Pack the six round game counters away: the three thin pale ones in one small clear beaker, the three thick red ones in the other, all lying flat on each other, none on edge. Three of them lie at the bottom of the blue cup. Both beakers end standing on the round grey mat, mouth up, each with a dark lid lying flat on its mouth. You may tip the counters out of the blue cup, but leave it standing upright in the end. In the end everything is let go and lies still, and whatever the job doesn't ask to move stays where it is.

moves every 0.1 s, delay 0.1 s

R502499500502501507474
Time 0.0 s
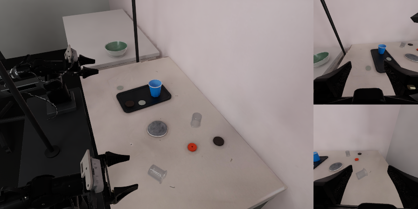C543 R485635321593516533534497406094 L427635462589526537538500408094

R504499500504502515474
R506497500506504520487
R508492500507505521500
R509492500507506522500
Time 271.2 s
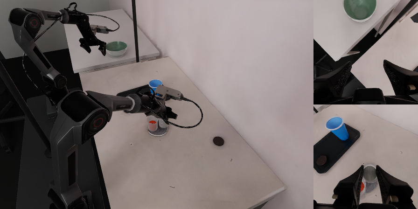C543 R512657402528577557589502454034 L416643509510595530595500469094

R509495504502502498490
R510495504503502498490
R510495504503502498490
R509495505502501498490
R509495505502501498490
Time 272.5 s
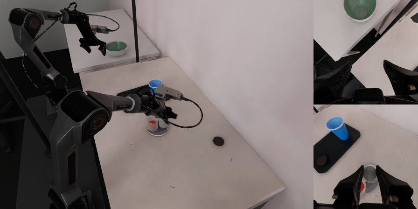C543 R512657402528577557589502454034 L416643509510595530595500469094

R510495504503501498490
R509495504502501498490
R509495505502502498490
R509495504502502498490
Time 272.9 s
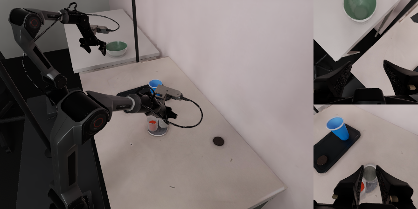C543 R511657402528577558589502455034 L416643509510595530595500469094

R510495504503502498490
R510495504503501498490
R509495504502501498490
R509495504502502498490
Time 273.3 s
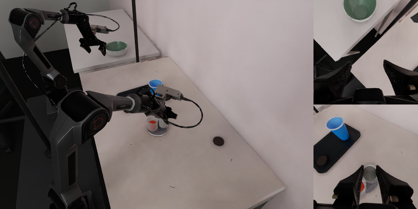C543 R511657402528577558589502455034 L416643509510595530595500469094

R509495504502502498490
R509495504502502498490
R509495504502501498490
R509495504503501498490
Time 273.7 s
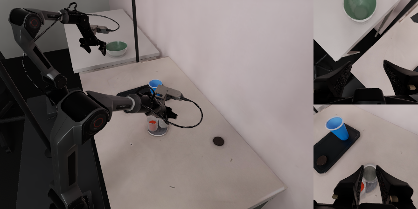C543 R512657402528577557589502454034 L416643509510595530595500469094

R509495504503501498490
R509495505502502498490
R509495504502502498490
R509495504502502498490
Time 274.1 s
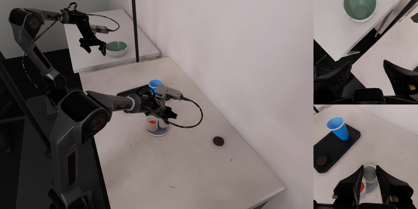C543 R512657402528577557589502454034 L416643509510595530595500469094

R510495504502502498490
R510495504502501498490
R510495504503501498490
R509495505503501498490
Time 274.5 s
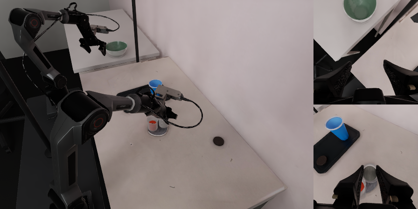C543 R512657402528577557589502455034 L416643509510595530595500469094

R509495505502501498490
R509495504502502498490
R509495504502502498490
R509495504503502498490
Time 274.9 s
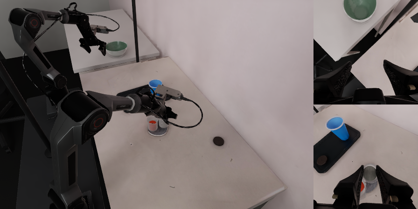C543 R512657402528577557589502455034 L416643509510595530595500469094

R510495504503502498490
R509495504502502498490
R510495505502502498490
R512495505503502498490
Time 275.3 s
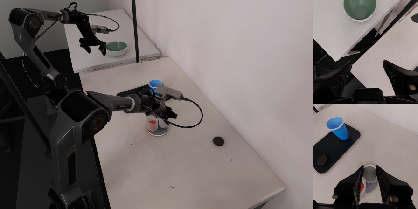C543 R512657402528577557589502454034 L416643509510595530595500469094

R512494505503502498490
R511494505503501498490
R511494505503501498490
R510494505502501498490
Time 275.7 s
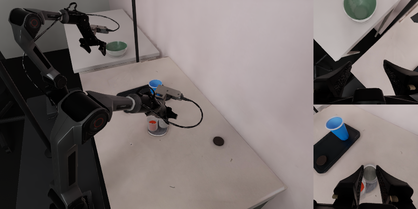C543 R512657402528577557589502455034 L416643509510595530595500469094

R510495505502502498490
R510495505502502498490
R509496505502502498490
R510495505502502498490
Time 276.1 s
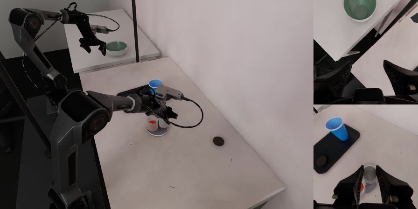C543 R512657402528577557589502454034 L416643509510595530595500469094

R510495505503501498490
R510495504503501498490
R510495505502501498490
R509495505502502498490
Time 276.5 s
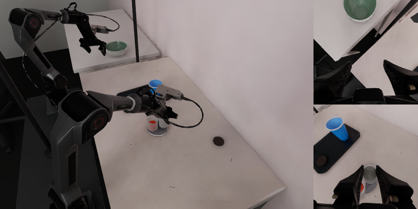C543 R512657402528577558589502455034 L416643509510595530595500469094

R509495504502502498490
R509495504502502498490
R510495504502501498490
R510495504503501498490
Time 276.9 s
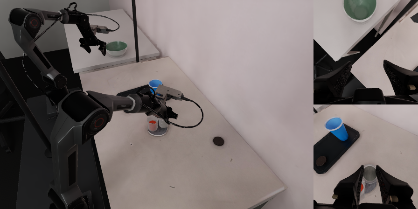C543 R512657402528577557589502454034 L416643509510595530595500469094

R509495505503501498490
R509495505502501498490
R509496504502502499490
R509495504502502499490
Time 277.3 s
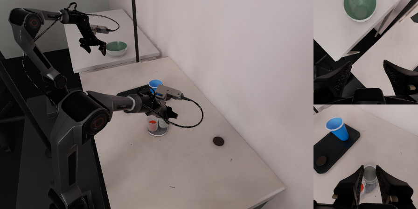C543 R512657402528577558589502455034 L416643509510595530595500469094

R509495505502502498490
R509495505502501498490
R509495504502501498490
R510495504503501498490
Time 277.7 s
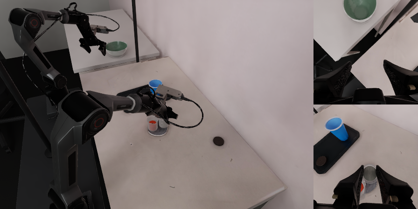C543 R512657402528577557589502454034 L416643509510595530595500469094

R509495505502501498490
R509495505502501498490
R509495504502502498490
R509495504502502498490
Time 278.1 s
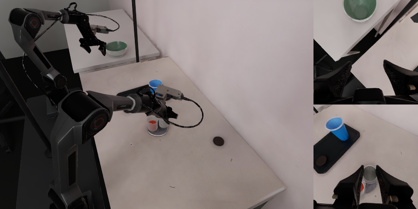C543 R512657402528577557589502455034 L416643509510595530595500469094

R509495504502502499514
R509495504501502500514
R509495505500501501509
R509496505499501501500
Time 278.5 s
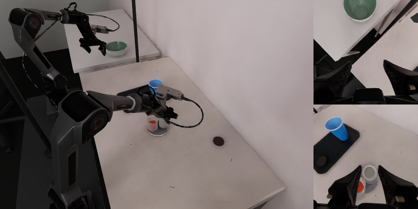C543 R512657402527578557589503454046 L416643509510595530595500469094

R515482501501503499500
R520469497503505497500
R532473492503508498515
R543480487502511499515
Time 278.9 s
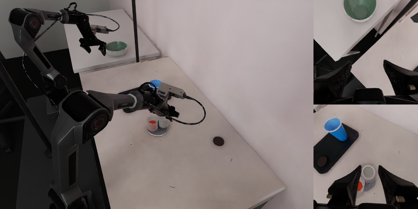C543 R515653401528579554587503451054 L416643509510595530595500469094

R543487487501511500508
R544495486499512501500
R544500485498512502500
R543501486498512502500
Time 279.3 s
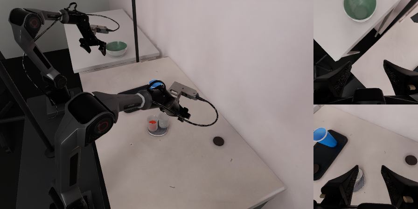C543 R527652395532581548580503441061 L416643509510595530595500469094

R545500485498512502500
R546499484498512501500
R544498485498512501500
R544498485498512501500
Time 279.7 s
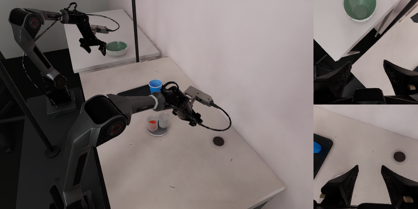C543 R540654390534585540572504431061 L416643509510595530595500469094

R546497485499512501500
R545496485499512500500
R546496483499512500500
R544495484499512500500
